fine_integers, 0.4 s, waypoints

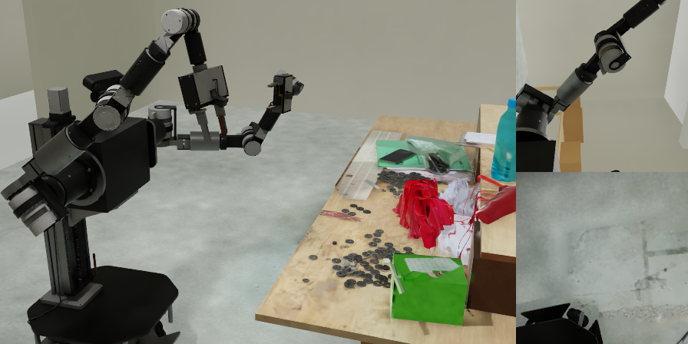R 641 -398 371, 24 -5 -97, -21 -98 0, 74. L 609 265 319, -14 -99 9, 1 9 100, 74. Base. Head -18 22. Camera 1163 -1784 802, -26 90 -34, 96 28 0
64089,-39820,37093,30814,-3225,3783,7400,60899,26480,31903,14784,-1049,-1171,7400,0,0,0,-3111,3836

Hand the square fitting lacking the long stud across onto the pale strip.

64056,-39812,37029,30819,-3224,3800,7400,60917,26475,31875,14793,-1062,-1165,7400,2082,-250,89,-3103,3835
